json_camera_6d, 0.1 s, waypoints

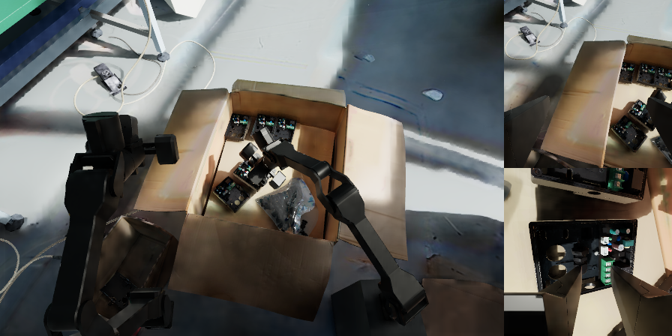R 14 10 1124, -36 26 90, -71 -70 -9, 25. L -254 -62 703, -1 -39 92, 100 -5 -2, 86. Camera 1061, -2 -48 -88
{"right": {"position": [0.014, 0.010, 1.124], "rotation": [-0.603, 0.670, -0.433, -0.712, -0.697, -0.086], "gripper": 0.025}, "left": {"position": [-0.254, -0.062, 0.703], "rotation": [-0.053, -0.920, -0.388, 0.999, -0.051, -0.016], "gripper": 0.086}}

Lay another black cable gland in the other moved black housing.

{"right": {"position": [0.022, 0.003, 1.092], "rotation": [-0.597, 0.676, -0.432, -0.717, -0.691, -0.090], "gripper": 0.025}, "left": {"position": [-0.254, -0.062, 0.703], "rotation": [-0.053, -0.920, -0.388, 0.999, -0.051, -0.015], "gripper": 0.086}}
